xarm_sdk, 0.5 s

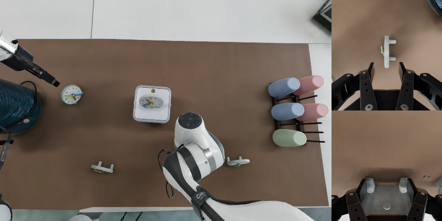R 327 -84 13, -51 -4 -86, 6 -100 1, 68. L 670 455 142, -27 -21 -94, 44 84 -32, 48. Camera 467 7 765, 14 -1 -99, 0 -100 1
right.set_servo_cartesian([327.2, -84.2, 12.6, 179.4, 30.8, 3.3])
right.set_gripper_position(662)
left.set_servo_cartesian([669.6, 455.0, 141.9, -161.4, -7.6, 149.5])
left.set_gripper_position(467)

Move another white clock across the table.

right.set_servo_cartesian([357.0, -88.4, 44.4, 179.5, 30.7, 0.9])
right.set_gripper_position(847)
left.set_servo_cartesian([654.8, 444.7, 91.7, -161.4, -7.7, 149.5])
left.set_gripper_position(463)
